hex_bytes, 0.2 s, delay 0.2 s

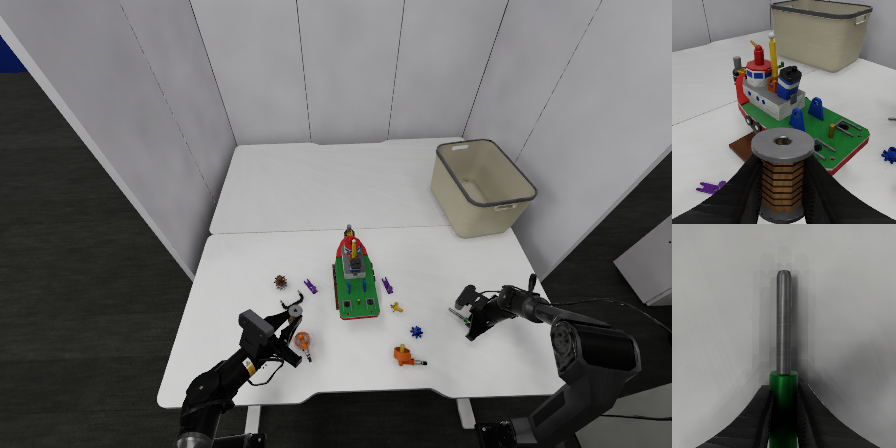R 392 910 366, -13 98 16, 69 -2 73, 15. L -116 671 286, 59 25 77, 79 2 -61, 22. Camera 929, -2 76 65, 100 3 0

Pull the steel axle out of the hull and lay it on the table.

803801807800800800FFF800800800800800800FFF
